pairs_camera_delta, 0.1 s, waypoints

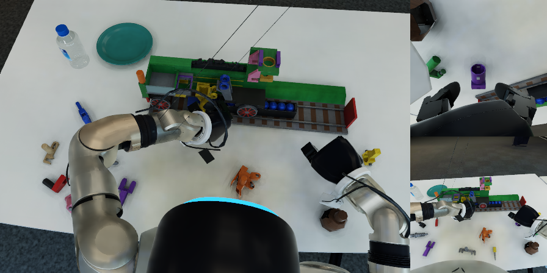R 284 59 682, 29 5 95, -78 -56 27, 55, tips -18 46 134, -20 111 132, -51 38 63. L -11 -71 749, -23 -65 72, 66 44 61, 11, tips 2 71 123, 4 90 130, 43 37 57. Camera 699, 0 -44 -90

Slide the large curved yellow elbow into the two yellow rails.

R: position x=+0 y=+1 z=+0 rotation rx=+0.1 ry=-0.2 rz=+0.5 grip=-3 thumb thumb_x=+0 thumb_y=+0 thumb_z=+0 index index_x=+0 index_y=+1 index_z=+0 | L: position x=+1 y=-7 z=-4 rotation rx=+0.3 ry=+0.6 rz=-1.8 grip=-11 thumb thumb_x=+0 thumb_y=+0 thumb_z=+0 index index_x=+0 index_y=+0 index_z=+0
